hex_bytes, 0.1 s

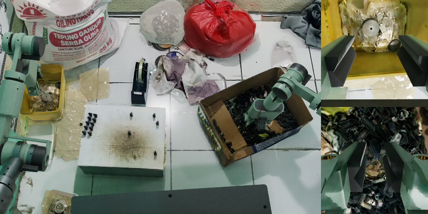R 359 1299 500, 1 100 10, -99 0 11, 17. L -446 1193 606, -7 99 11, -3 -11 99, 45. Camera 1355, 0 92 40, 100 0 0

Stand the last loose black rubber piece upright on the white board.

7FB80A8047F1809808C55800800800800800800628
